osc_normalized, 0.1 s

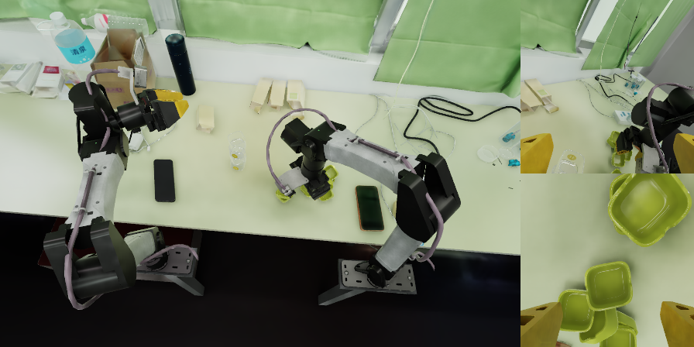R 235 -103 82, 5 -4 -100, 83 56 2, 65. L 297 233 334, 49 -87 0, -74 -42 52, 79. Camera -161 25 852, 48 1 -88, 7 -100 2

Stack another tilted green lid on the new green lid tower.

[0.002, -0.008, -0.004, -0.016, -0.007, 0.021, -0.37, 0.000, 0.000, 0.000, 0.000, 0.000, 0.000, -0.67]
